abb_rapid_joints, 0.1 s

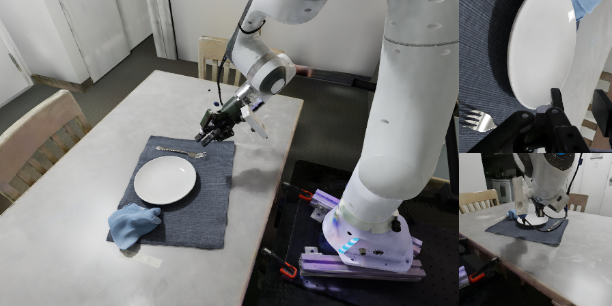R joints -16 14 -18 -144 87 121 -65, 469 -111 137, 58 59 -56, 39 40 83, 31. Camera 172 454 741, 24 -65 -72, -94 -34 0
MoveAbsJ [-15.7,14.0,-18.2,-143.8,87.5,121.2,-64.8], vmax, fine, tool0;
g_MoveTo 31.1;

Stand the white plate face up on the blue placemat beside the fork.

MoveAbsJ [-15.2,11.6,-18.3,-145.8,87.1,123.1,-63.6], vmax, fine, tool0;
g_MoveTo 31.4;
